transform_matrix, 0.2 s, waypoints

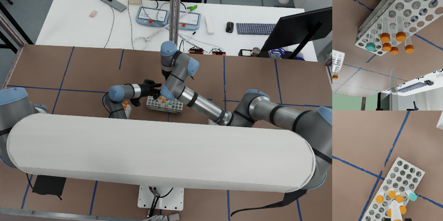R 534 5 289, 0 0 -100, -91 -41 0, 21. L 505 45 273, 47 -69 -54, 83 56 0, 36. Camera -151 -27 1394, 42 3 -91, 7 -100 0
right matrix: 0.406 -0.914 0.003 0.534 -0.914 -0.406 -0.005 0.005 0.006 0.000 -1.000 0.289; gripper: 0.021
left matrix: -0.304 0.826 0.474 0.505 0.449 0.563 -0.694 0.045 -0.840 0.002 -0.542 0.273; gripper: 0.036

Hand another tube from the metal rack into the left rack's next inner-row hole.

right matrix: 0.571 -0.821 0.003 0.519 -0.821 -0.571 0.002 0.022 0.000 -0.004 -1.000 0.320; gripper: 0.000
left matrix: -0.303 0.827 0.474 0.505 0.449 0.563 -0.694 0.045 -0.840 0.002 -0.542 0.273
